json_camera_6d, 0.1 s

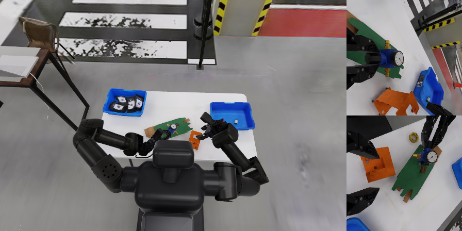R 178 118 1259, -44 20 87, 55 -71 44, 65. L -38 124 1299, 51 -29 81, 73 65 -22, 25. Camera 1323, -1 -50 -86
{"right": {"position": [0.178, 0.118, 1.259], "rotation": [-0.709, -0.676, -0.201, 0.550, -0.709, 0.441], "gripper": 0.065}, "left": {"position": [-0.038, 0.124, 1.299], "rotation": [0.461, -0.707, -0.537, 0.729, 0.646, -0.225], "gripper": 0.025}}

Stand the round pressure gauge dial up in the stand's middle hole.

{"right": {"position": [0.148, 0.109, 1.259], "rotation": [-0.636, -0.717, -0.285, 0.575, -0.687, 0.445], "gripper": 0.066}, "left": {"position": [-0.038, 0.124, 1.299], "rotation": [0.461, -0.707, -0.536, 0.730, 0.645, -0.224], "gripper": 0.000}}
